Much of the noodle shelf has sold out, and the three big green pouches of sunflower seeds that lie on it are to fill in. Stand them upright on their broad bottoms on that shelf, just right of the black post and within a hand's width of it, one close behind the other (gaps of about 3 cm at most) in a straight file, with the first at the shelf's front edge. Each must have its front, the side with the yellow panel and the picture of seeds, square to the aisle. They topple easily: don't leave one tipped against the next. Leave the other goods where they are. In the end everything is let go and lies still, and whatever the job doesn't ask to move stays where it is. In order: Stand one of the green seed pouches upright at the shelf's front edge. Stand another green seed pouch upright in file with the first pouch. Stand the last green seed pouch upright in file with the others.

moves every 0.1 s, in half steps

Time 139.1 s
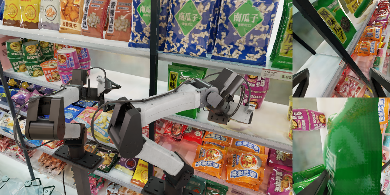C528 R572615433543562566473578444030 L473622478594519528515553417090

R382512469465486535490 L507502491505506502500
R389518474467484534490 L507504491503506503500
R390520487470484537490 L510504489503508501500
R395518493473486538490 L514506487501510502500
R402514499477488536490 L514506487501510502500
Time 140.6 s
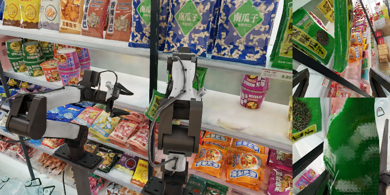C528 R524615449487584553479549416030 L485625466597525505489557418090

R470506500484500509490 L501506502
R477504497486502508490 L500504500
R480502494487502506490
R481502491487502506490
R483502490487502506490
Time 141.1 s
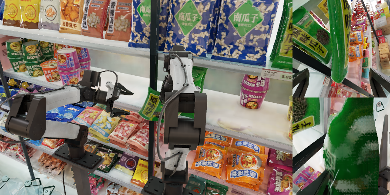C528 R519615453483584551479547415030 L485625466597525506490558419090

R486504489486502504490 L499504498
R486504489486500504490
R489504485488500503490
R492504482488502503490
R495502478488502503490
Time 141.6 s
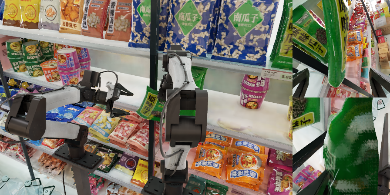C528 R517615455482584551479547414030 L485625466596526506490557418090

R496504476487502501490
R496504476487502501490
R496504476487502501490
R499506477487502501490
R500510476487502501490
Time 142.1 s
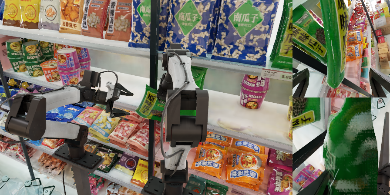C528 R517614454481584551478547414030 L485625466596526506490557418090

R501512478487502499490
R501512482489500500490
R502508490493500499490
R501504497
hold
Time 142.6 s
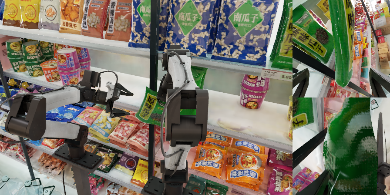C528 R517615452481587546478542412030 L485625466596526506490557418090

hold
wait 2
L530496494498504501500
L560494487
L570492489496504502500
L563490505496494500500
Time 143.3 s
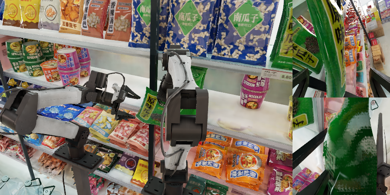C528 R517616452482587546478542412030 L493626460596528496481554418090

L554486520499488498500
L550480520501488497500
L545478518503490497500
L530474520504488494500
L528468520506490493500
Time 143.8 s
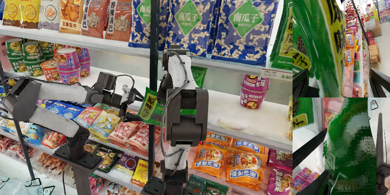C528 R517616452482587546478542412030 L500629459595532497480550416090

L528464519507492491500
L530464513507494491500
L530462513507496491500
L528464514508496492500
L528462514507496491500
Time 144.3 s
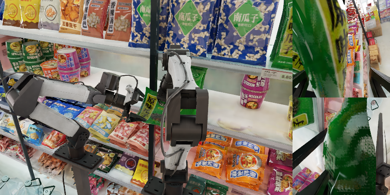C528 R517615452482587546478542412030 L504629459595532497480550415090

L525462513507496491500
L519464514507496491500
L515464515507494491500
L513464514507496491500
L512464512507496491500
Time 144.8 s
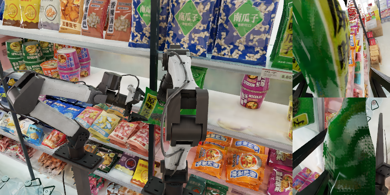C528 R517615452482587546478542412030 L505628459595532497481550415090

L512464512507496491500
L511470510506496493500
L507482506505498496500
L503494503
hold
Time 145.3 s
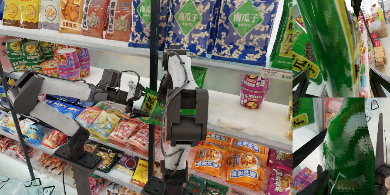C528 R517615452482587546478542412030 L506624461596529500484553417090

hold
hold
hold
L500502500498500501460
L500502500498500501460
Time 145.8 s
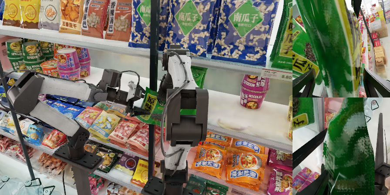C528 R517615452482587546478542412030 L507624461596529500484553417061

L500502500498500501460
L498500501500500500460
R499502494 L498500501500500500460
R499504494 L498500501500500500464
R499504494 L499500498500500500464
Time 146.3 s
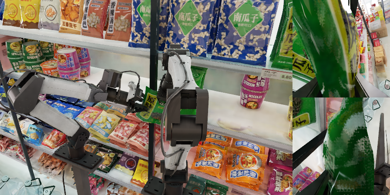C528 R517615453482586547478543413029 L507624461596529500484553417036

R499504494 L499500498500500500464
R499504494
R499504494
R499504494
R499504494
R500504496
R500504496
R500504496
R500502496
R500502496
R500502496
R500502496
R500502496
R500502496
R500502496498500501540
R500502496498500501540
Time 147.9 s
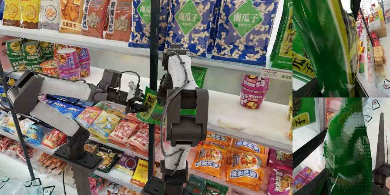C528 R517615452481586547478543413051 L506626461595531500483552416036

R501502497498500501540
R503506497497500499532 L504486500504502494490
R503510497496500500527 L507478501507504491490
R502508499497500499513 L507476501507504491490
R502508499 L507476501507504491490
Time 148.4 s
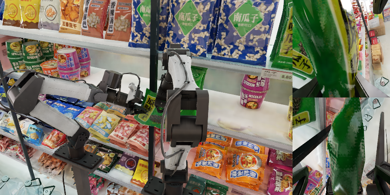C528 R516614452481586547478543413098 L506627461594533501483550415036

R502508499 L506478499505504491490
R502508499 L506482498503504492490
R504500494 L475488507499502494490
R506492489 L444494516496500495490
R506486484 L422502521494500496490
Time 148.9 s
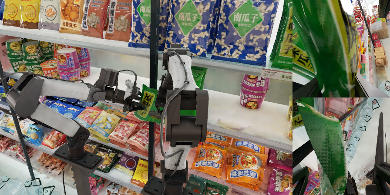C528 R517615451481587546478542412098 L502623465596526503488553416036

R507470477 L417512510482498493490
R510454472 L424524491465502489490
R519436463503504501500 L435526487452502486490
R526426454503506501500 L446516491447500484490
R521440458 L464506492457502486490
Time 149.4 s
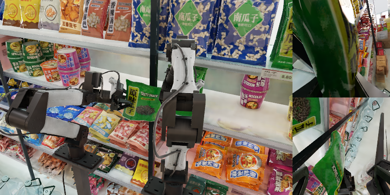C528 R521606448483586548475544414098 L489623469598518508499542409036

R538458466502516499500 L461498502458498483490
R553474477502526499500 L456498510455494482490
R573480488506538498500 L445502524448488481490
R577476497510540498500 L440506528444486481490
R580476502512542497500 L443508529442486482490
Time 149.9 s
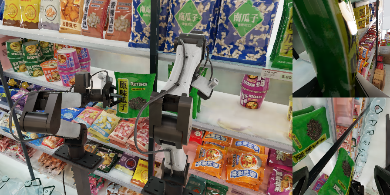C528 R534600443495585552457545422098 L478620477598506517515521403036

R583472505515542495500 L446508530440486482490
R559474509513530494500 L451510539437486481490
R533480512511516495500 L453508547436484482490
R512484512507506497500 L461506556434484483490
R507486510506504498500 L466500563434484483490
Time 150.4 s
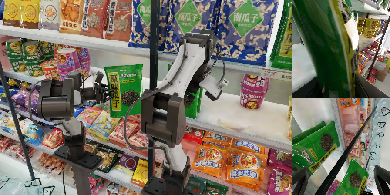C528 R542598443504583556447549431098 L468620487596503527527488404036

R507488510506504498500 L474488570438486483490
R507488510506504498500 L476484576437486481490
R506492508 L482488584439488481490
R504494505 L488490593442486482490
R503496503 L491492585450486485490
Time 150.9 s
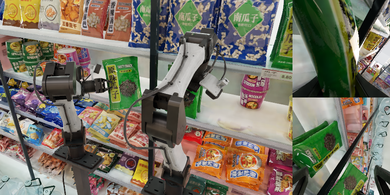C528 R543597444505582557446551433098 L465617501595502530528459414036

L504492585462486488490
L520496585469488489490
L530502594472488490490
L518504573477486493490
L524502570482486495490
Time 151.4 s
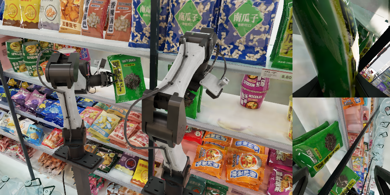C528 R543597444506582558446551433098 L469616514595501531527448419036

L536502572484488494490
L553504582484492494490
L536508567482488495490
L534504568487488495490
L539500570489490494490
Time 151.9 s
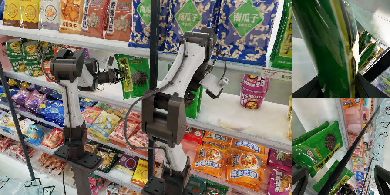C528 R543597444506582558446551433098 L478615524596499528523445420036

L552498584492492492490
L539500566491490495490
L539502566492490497490
L541500569496492495490
L554498583498494496490
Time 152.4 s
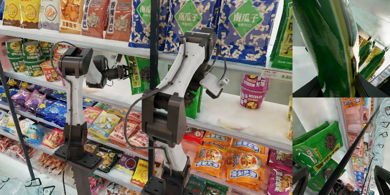C528 R543597444506582558446551433098 L489614534597496524518447417036

L542506567495492498490
L545506559496492500490
L553504558497494503490
L569506568500496504490
L551514556495494504490
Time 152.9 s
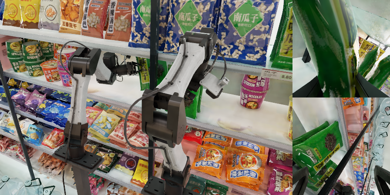C528 R543597444506582558446551433098 L501612543598494517513453412036

L554520544496496511490
L563522534500500515490
L569514533504502518490
L580516520511508519490
L586526508515514520490
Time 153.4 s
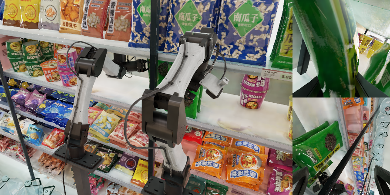C528 R543597444506582558446551433098 L512610545599497510508462408036

L561534510508508518490
L559540505511512515490
L561538500514518511490
L569532498520524506490
L571526493521528504490
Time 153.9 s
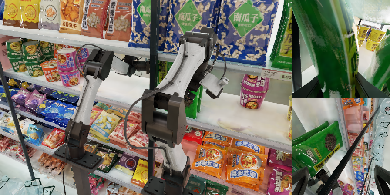C528 R543597444506582558446551433098 L527613545600500494494481402036

L569524483522532501490
L565520483522534499490
L566518476515528500490
L571518467507522501490
L562518467498514505490
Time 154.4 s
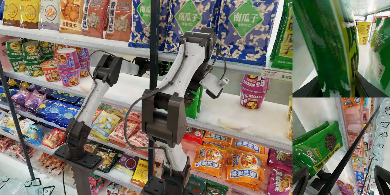C528 R543597444506582558446551433098 L540613539596499472472501404036

L558522462492508506490
L548526466488502507490
L541528474488498507490
L529530487486494508490
L520538496487490510490
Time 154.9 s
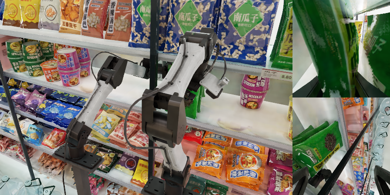C528 R543597444506582557446551433098 L549614530593499463463503407036

L512542503487488510490
L509544507487488510490
L509536505488488507490
L509528505490488507490
L509530507490488507490
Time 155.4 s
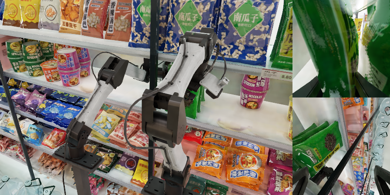C528 R543597444506582557446551433098 L549619528593499463463502407036

L510530509488490507490
L509530511490488507490
L509530511488488507490
L509532511486488508490
L510530513484488509490
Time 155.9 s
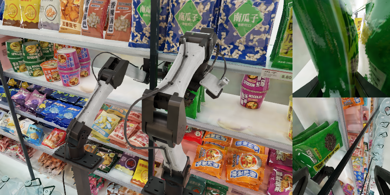C528 R543597444506582557446551433098 L549620528593499463463505407036

L510526513485488511490
L511528515483488512490
L511528515483488512490
L508528514485490511490
L506524508486494508490
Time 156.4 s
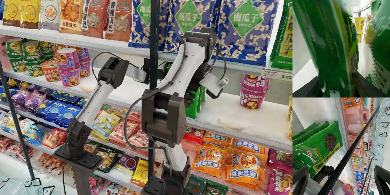C528 R543597444506582557446551433098 L550621529594500467467500406036

L502518506490496507490
L501512502493500505490
L500508500
hold
hold
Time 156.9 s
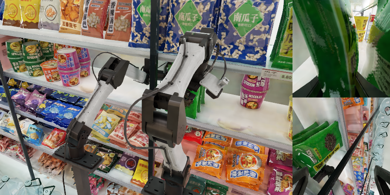C528 R543597444506582557446551433098 L550623530595501469469496405036

hold
L501504497
L501506497501502502490
L503510497502502504490
L505512496
L503512497
L503512497
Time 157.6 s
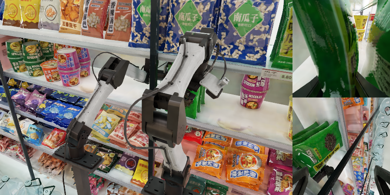C528 R543597444506582557446551433098 L550623529595502468468497405036

L501512497
L501512497
L501512497
L501512497
L501512497
L501512497
L501510497
L501510497
L499510498
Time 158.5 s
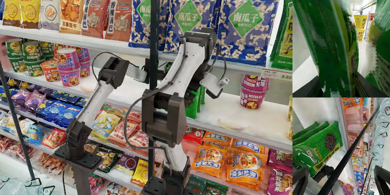C528 R543597444506582557446551433098 L550623529595502467468498405036

L499510498
L499510498
L499510498497500503526
L499510498497500503526
L500510500497498503523
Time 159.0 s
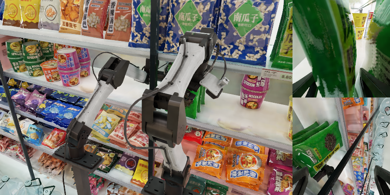C528 R543597444506582557446551433098 L550626528594503467467497406060

L499496503
L498488505
L498486505
L476486515
L458484523500496496500
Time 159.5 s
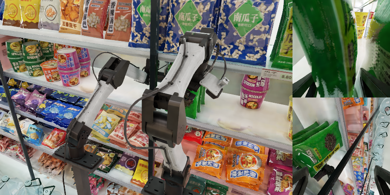C528 R543597444506582557446551433098 L550627528595504468468496405060

L448484525500496496500
L453476523502496495500
L458462518506498493500
L465456509508500492500
L467454504508502492500
